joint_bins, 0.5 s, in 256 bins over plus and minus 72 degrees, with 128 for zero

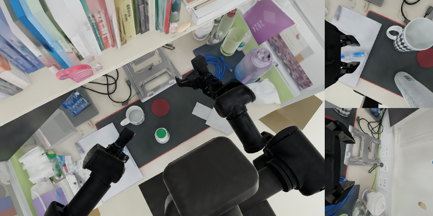R joints 14 -8 1 -123 -6 55 6, 446 -215 145, 78 16 -61, 16 -99 -5, 107. L joints -15 50 -55 -127 13 85 -26, 263 212 57, 4 -8 -100, -90 -43 0, 53. Camera 168 48 1154, 17 -9 -98, -48 -88 0

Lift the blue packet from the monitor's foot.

128 128 128 128 128 128 128 255 135 137 142 134 129 99 131 254
